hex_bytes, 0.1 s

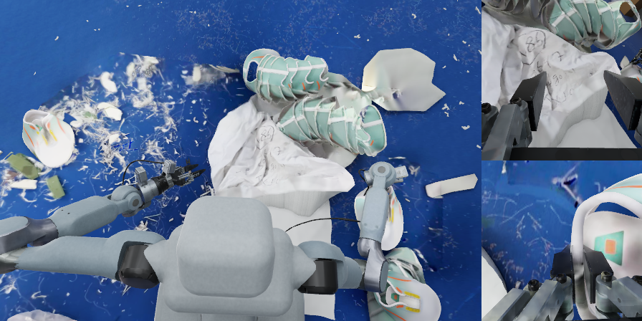R 642 1333 364, 39 91 13, 18 7 -98, 9. L -152 1135 372, 79 35 50, 60 -57 -56, 52. Camera 1517, 1 94 33, 100 -1 0

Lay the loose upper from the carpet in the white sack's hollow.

7A07DC70E8657DE74DFFF8008008008008008007BF
